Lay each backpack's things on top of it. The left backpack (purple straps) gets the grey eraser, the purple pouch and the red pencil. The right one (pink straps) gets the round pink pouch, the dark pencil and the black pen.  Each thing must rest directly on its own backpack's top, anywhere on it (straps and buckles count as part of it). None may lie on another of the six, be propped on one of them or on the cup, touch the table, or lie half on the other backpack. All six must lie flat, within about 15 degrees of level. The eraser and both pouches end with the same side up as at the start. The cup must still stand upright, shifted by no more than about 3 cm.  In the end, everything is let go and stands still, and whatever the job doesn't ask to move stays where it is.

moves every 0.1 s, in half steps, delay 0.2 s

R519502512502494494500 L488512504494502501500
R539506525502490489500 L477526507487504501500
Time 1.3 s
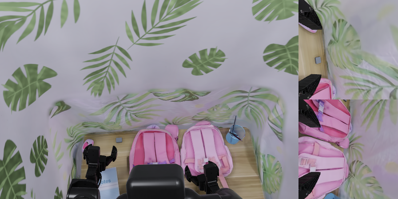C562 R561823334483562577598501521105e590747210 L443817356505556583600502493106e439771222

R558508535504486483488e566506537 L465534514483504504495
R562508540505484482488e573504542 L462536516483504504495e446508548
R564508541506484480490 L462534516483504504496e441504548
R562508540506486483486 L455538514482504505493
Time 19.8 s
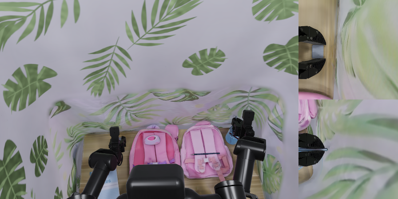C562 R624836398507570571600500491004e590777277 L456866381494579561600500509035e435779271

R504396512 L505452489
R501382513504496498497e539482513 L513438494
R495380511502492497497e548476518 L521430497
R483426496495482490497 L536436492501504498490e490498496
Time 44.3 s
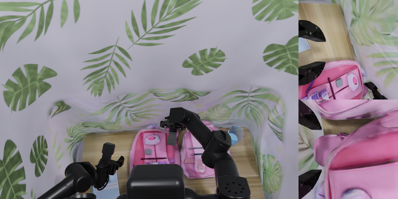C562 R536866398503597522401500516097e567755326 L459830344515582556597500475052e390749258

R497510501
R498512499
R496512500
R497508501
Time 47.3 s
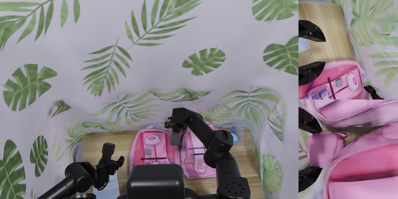C562 R542864398505597522401501516078e572755326 L459830344515582556597500475052e390749258

R499450502
R513438499502508501490
R524428496502516501490
R541454491502526501490
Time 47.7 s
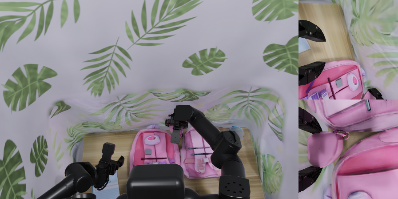C562 R542854398505597522402501518078e580756324 L459830344515582556597500475052e390749258

R548482488501534503490
R556500479499538502490
R557500482500538500490
R557500482500536500490
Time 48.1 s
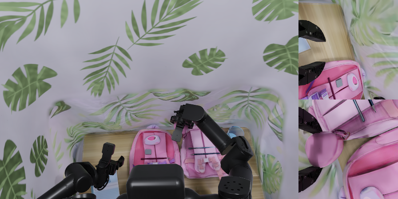C562 R552848395509597520408500540078e590758318 L459830344515582556597500475052e390749258

R555500480502536501490
R558500480500538500490
R556500479500538500490
R556500483500538500490
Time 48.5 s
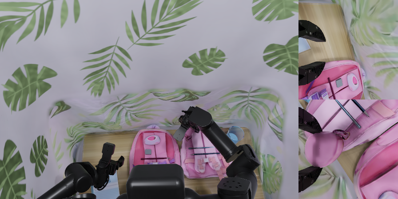C562 R563848391515597517422500563078e595762311 L459830344515582556597500475052e390749258

R557500482500536500490e522504476
R557498482500536500490e521502478
R559498481501538498490
R551506483500534500490
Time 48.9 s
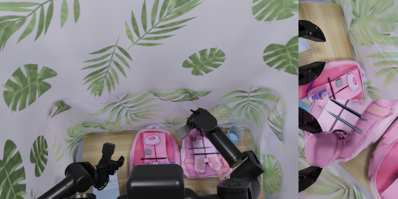C562 R574848388519597513442500582078e599763305 L459830344515582556597500475052e390749258

R546514484500530500490
R530510490500518500490
R517518492498510499490
R511524498500508500490
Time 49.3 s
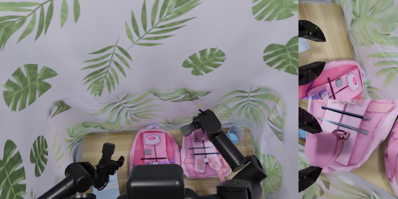C562 R583850385521597509461500592078e600765302 L459830344515582556597500475052e390749258

R511526498500506500490
R509518496
R506514499
R502514501
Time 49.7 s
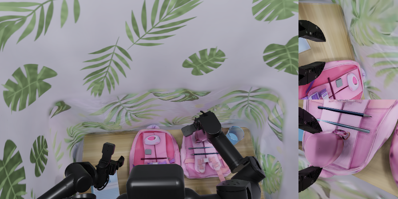C562 R584854384521598508464500593078e599765302 L459830344515582556597500475052e390749258

R500516500
R502514501
R502514501
R501508503
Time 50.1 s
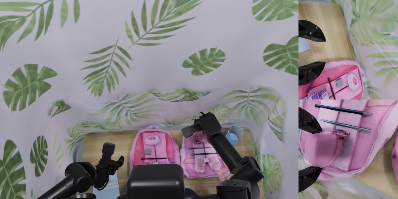C562 R584857384521598508464500593078e598766302 L459830344515582556597500475052e390749258

hold
hold
hold
hold
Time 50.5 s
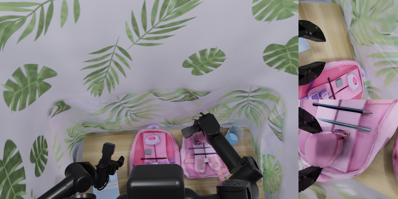C562 R584858384521598508464500593078e597766303 L459830344515582556597500475052e390749258

R502500501501502498519
R500500500500502500519
R498500499500500500515
R501500498500500500507
hold
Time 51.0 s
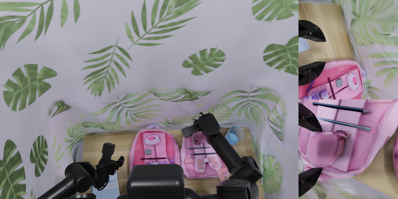C562 R584858384521597508464500593095e597766303 L459830344515582556597500475052e390749258

hold
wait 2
R500478500
R498454499
R501426491498500506500
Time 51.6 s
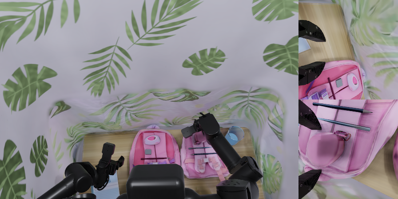C562 R584857384521597507464501593097e599766302 L459830344515582556597500475052e390749258

R504408479496500514500
R518414469495500523500
R525428457492500528500
R529452462492500521500
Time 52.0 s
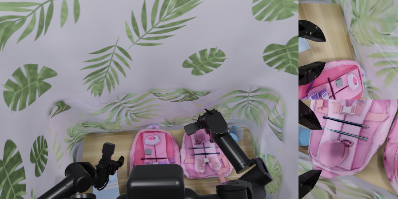C562 R585839378508600502464500593097e608762297 L459830344515582556597500475052e390749258

R522468476496500514500
R509486486497500508500e524482492
R507496497e514486500
hold
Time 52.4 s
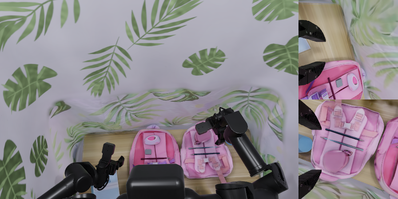C562 R588833373499600499465500594097e615758293 L459830344515582556597500475052e390749258

hold
hold
hold
hold
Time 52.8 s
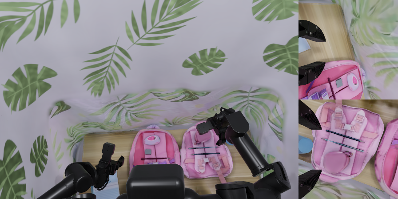C562 R589833373499600499464501593097e616757293 L459830344515582556597500475052e390749258

hold
hold
hold
hold
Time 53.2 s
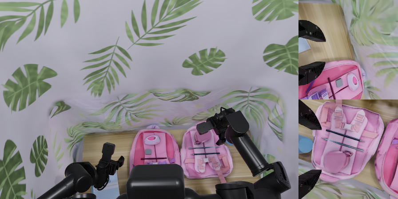C562 R589833373499600499464500593097e616757293 L459830344515582556597500475052e390749258

hold
hold
hold
hold
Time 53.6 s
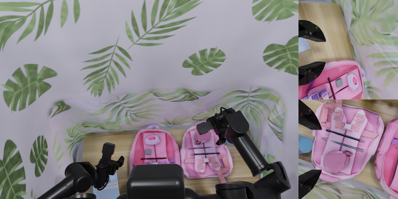C562 R589833373499600499464500593097e616757293 L459830344515582556597500475052e390749258

hold
hold
hold
hold
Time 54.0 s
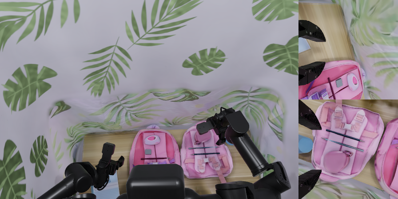C562 R589833373499600499464500593097e616757293 L459830344515582556597500475052e390749258

done
